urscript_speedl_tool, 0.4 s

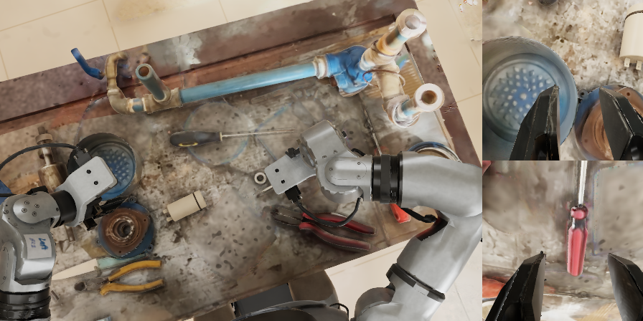R 137 707 140, 16 99 7, -46 1 89, 47. L -208 680 86, 48 81 33, 59 -1 -81, 31. Camera 761, 0 98 20, 100 0 0

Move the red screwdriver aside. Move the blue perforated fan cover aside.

speedl(in_tool([0.000, 0.005, 0.044, -0.01, 0.00, -0.01]), a=5) # right
rq_move(103) # right
speedl(in_tool([-0.022, -0.003, 0.036, 0.01, 0.00, 0.00]), a=5) # left
rq_move(158) # left
